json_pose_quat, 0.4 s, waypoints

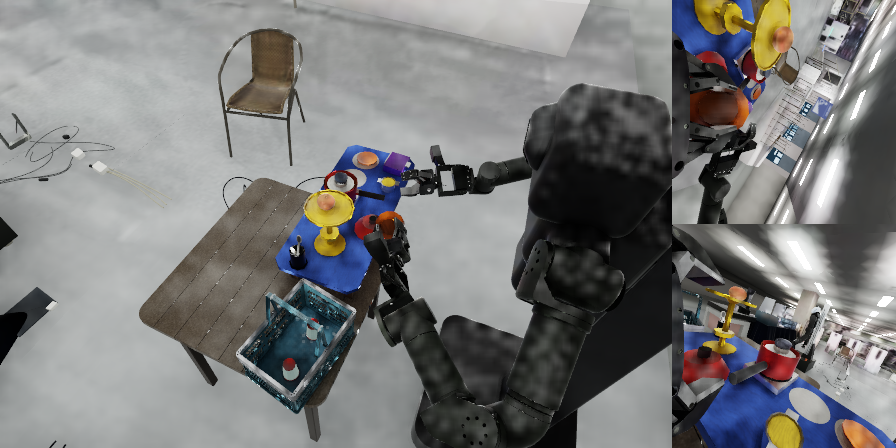R 433 -227 266, 91 39 -11, 4 -36 -93, 107. L 383 35 357, 39 -92 -8, -79 -37 49, 46. Camera 228 750 1192, 26 -60 -75, -92 -39 0
{"right": {"position": [0.433, -0.227, 0.266], "rotation": [0.482, -0.686, 0.292, -0.460], "gripper": 0.107}, "left": {"position": [0.383, 0.035, 0.357], "rotation": [0.506, 0.694, -0.239, 0.453], "gripper": 0.046}}

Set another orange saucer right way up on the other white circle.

{"right": {"position": [0.396, -0.178, 0.281], "rotation": [0.587, -0.634, 0.315, -0.392], "gripper": 0.106}, "left": {"position": [0.375, 0.021, 0.360], "rotation": [0.534, 0.664, -0.243, 0.463], "gripper": 0.000}}
